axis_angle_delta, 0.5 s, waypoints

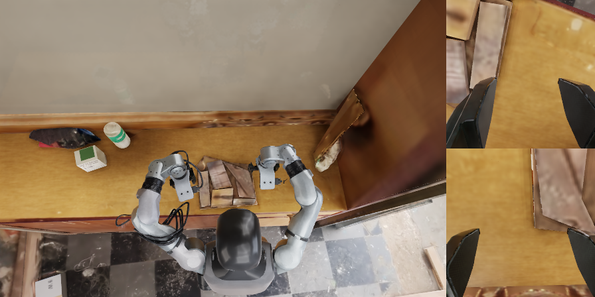R 302 -94 938, -1 0 -100, -1 100 0, 74. L 242 187 945, -16 -7 -99, -31 95 -2, 52. Camera 21 58 1888, 36 -1 -93, 1 -100 1

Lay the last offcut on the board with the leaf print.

right position: 0.2 -1.7 0.7; rotation: -0.08 0.03 -1.00 2.9; gripper: 7.4
left position: -0.6 1.3 0.1; rotation: 0.23 0.26 0.94 2.3
